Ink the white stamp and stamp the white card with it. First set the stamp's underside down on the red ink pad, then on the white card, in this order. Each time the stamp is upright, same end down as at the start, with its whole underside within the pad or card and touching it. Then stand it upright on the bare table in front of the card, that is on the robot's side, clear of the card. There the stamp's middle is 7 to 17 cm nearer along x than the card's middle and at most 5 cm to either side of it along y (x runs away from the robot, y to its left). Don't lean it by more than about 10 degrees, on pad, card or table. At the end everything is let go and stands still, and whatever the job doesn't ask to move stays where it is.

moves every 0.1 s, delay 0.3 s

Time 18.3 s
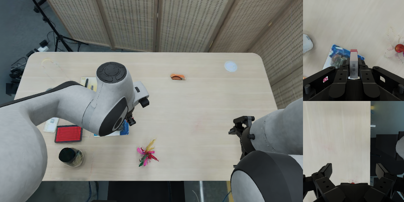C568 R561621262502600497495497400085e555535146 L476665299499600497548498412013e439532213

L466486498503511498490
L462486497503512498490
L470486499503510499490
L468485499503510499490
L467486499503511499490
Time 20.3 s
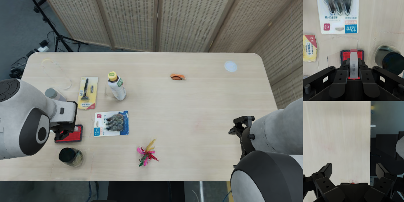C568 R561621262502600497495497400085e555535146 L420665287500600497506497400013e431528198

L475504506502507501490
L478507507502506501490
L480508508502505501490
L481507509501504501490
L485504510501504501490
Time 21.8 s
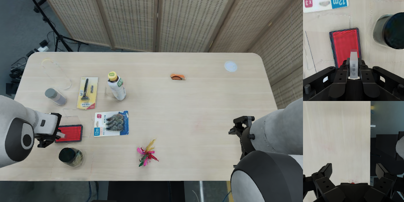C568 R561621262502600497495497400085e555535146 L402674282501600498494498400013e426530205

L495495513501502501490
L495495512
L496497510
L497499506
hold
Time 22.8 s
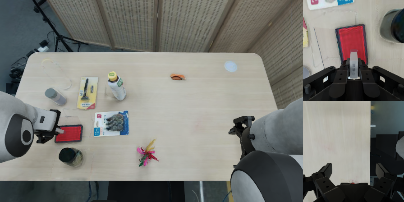C568 R561621262502600497495497400085e555535146 L400674286500600500493500400013e425530207

L501498499
L501498499
L500498499
L500498499
L500504499
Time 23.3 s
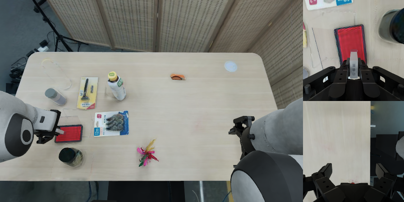C568 R561621262502600497495497400085e555535146 L400674285500600499493499400013e425530207

L500509499
L500513499
L500517499
L500519500
L500519502
L499518503
L499516503
L499515504
L499515504503500501490
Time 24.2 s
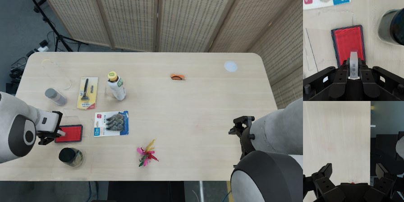C568 R561621262502600497495497400085e555535146 L401677284501600497493497400013e424531209

L499515504503500501490
L499516503
L499514503
L499512503
L499509503
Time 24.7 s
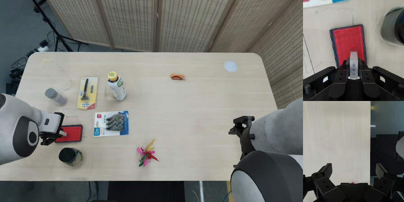C568 R561621262502600497495497400085e555535146 L401680285501600497493497400013e423532212

L499508503
L499501503
L499494503
L496480502
L493466502
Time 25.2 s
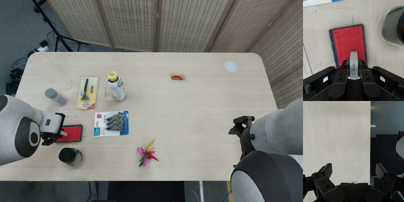C568 R561621262502600497495497400085e555535146 L401681285501600498492498400013e423533213

L478466502
L466470501
L459480500
L456490505
L458497511499499500490
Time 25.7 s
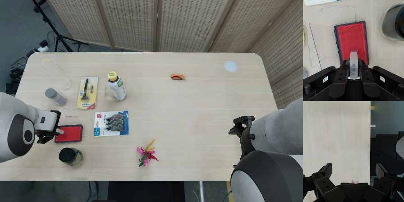C568 R561621262502600497495497400085e555535146 L397676286500600500493500400013e423531210

L463501516
L475504515
L486507519
L495508522
L499507524
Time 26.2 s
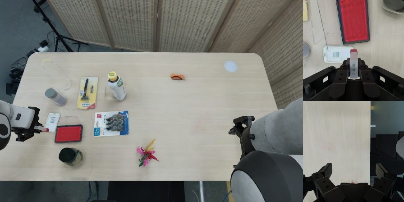C568 R561621262502600497495497400085e555535146 L383671288499600501494501400013e421531209

L501506523
L504505521
L505505517
L506506514
L506508512
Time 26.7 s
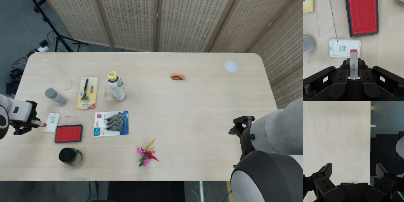C568 R561621262502600497495497400085e555535146 L378672294498600500494500400013e418534214

L506509511
L507510511
L507509510
L507507509
L507504508
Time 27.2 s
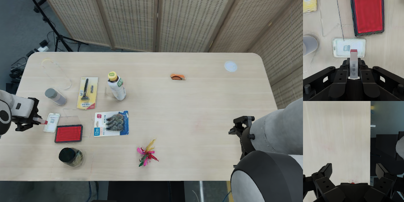C568 R561621262502600497495497400085e555535146 L377674298498600500492500400013e417535218

L507503507
L507502507
L507502506500497498490
L505502504500497498490
L503501502
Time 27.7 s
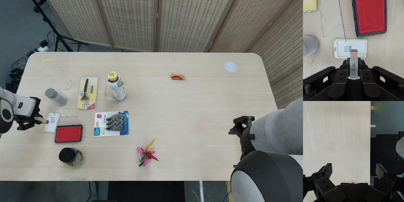C568 R561621262502600497495497400085e555535146 L377675299499600499492499400013e417536220

hold
hold
hold
hold
L501505500
